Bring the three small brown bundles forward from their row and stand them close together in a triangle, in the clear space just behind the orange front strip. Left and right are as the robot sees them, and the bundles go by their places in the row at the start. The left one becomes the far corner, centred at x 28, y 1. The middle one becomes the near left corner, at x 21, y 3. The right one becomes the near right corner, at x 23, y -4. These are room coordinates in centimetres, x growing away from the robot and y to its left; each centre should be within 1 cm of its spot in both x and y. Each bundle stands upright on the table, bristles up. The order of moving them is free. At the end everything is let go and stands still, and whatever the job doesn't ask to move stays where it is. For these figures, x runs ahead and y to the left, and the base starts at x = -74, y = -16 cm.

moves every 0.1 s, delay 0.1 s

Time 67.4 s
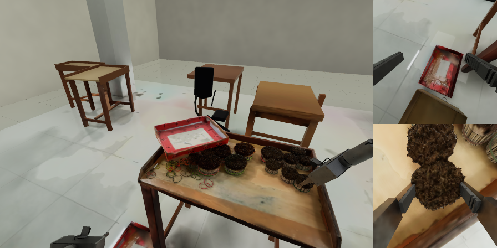C530 R611641375479591536586500551055e615613293 L395708365499571570600503499092e392643240 E500530

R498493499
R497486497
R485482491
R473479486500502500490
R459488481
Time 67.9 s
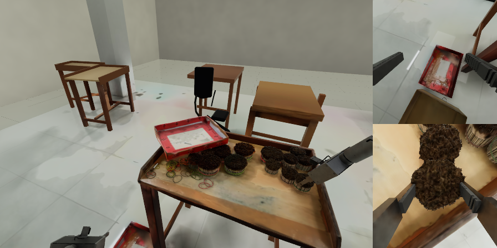C530 R607636372479591536587500550055e613614294 L395708365499571570600503499092e392643240 E500530

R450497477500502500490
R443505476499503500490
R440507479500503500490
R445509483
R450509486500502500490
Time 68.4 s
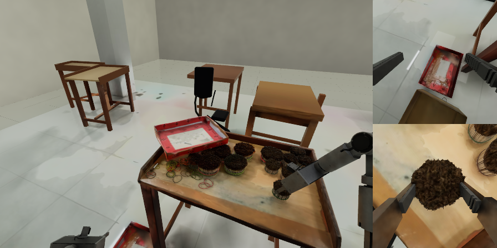C530 R580636361481591537589500545054e599620293 L395708365499571570600503499092e392643240 E500530

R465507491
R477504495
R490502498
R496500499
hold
